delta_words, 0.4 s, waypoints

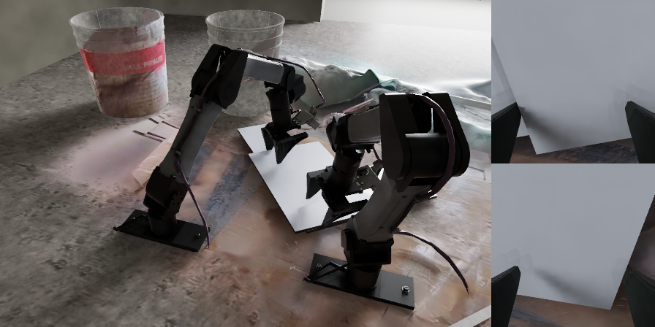R 185 611 675, -5 99 16, 30 17 -94, 87. L 92 612 928, 18 98 -12, 27 -17 -95, 87. Camera 644, 0 57 82, 100 0 0

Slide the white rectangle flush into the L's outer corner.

R right 23 up 17 away 36 tipaway 6 cw 1 L right 36 up 7 near 20 tipnear 5 tipright 6
